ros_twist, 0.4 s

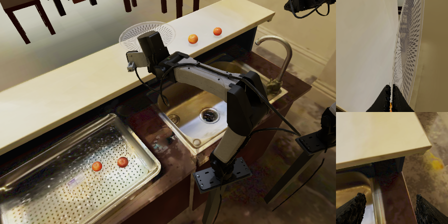R 445 -260 365, 80 3 -59, 4 -100 0, 52. L 426 355 319, 93 -10 -35, 35 -2 94, 5. Camera -278 487 814, 62 -15 -77, -31 -95 -6

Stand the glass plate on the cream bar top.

right_twist: {linear: {x: 0.000, y: 0.000, z: 0.000}, angular: {x: 0.00, y: 0.00, z: 0.00}}
right_gripper: {position: 0.051}
left_twist: {linear: {x: 0.008, y: -0.002, z: -0.030}, angular: {x: -0.02, y: 0.03, z: -0.01}}
left_gripper: {position: 0.000}
